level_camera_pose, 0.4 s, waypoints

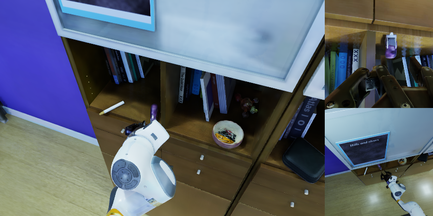R -46 684 534, 11 55 83, -99 0 13, 39. Camera 756, 0 74 67, 100 0 0
R488671384511555583401500513039

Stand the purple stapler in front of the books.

R488670390511550586401500513038
